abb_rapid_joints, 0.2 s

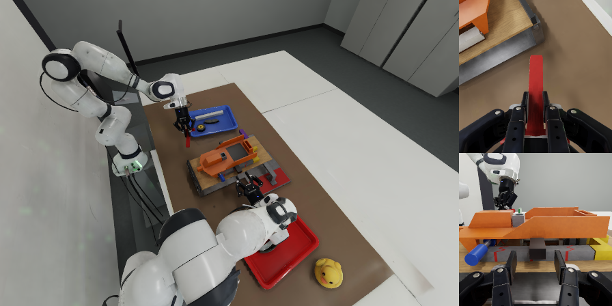R joints -15 26 20 -124 88 98 -150, 513 -109 122, -2 100 0, 100 2 0, 51. L joints -35 -31 29 -157 -28 125 130, 350 280 123, -7 -59 -81, -90 39 -21, 20. Camera 245 -528 951, 26 55 -79, 90 -43 0
T_ROB_R: MoveAbsJ [-15.3,25.6,19.6,-124.2,88.3,98.3,-149.6], vmax, fine, tool0;
T_ROB_R: g_MoveTo 50.6;
T_ROB_L: MoveAbsJ [-34.8,-30.6,28.9,-156.5,-28.0,125.4,129.7], vmax, fine, tool0;
T_ROB_L: g_MoveTo 20.1;

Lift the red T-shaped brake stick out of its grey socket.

T_ROB_R: MoveAbsJ [-15.3,25.5,19.6,-124.4,88.2,98.3,-149.5], vmax, fine, tool0;
T_ROB_R: g_MoveTo 49.7;
T_ROB_L: MoveAbsJ [-39.1,-18.3,35.1,-152.8,-36.3,120.5,132.3], vmax, fine, tool0;
T_ROB_L: g_MoveTo 0.0;
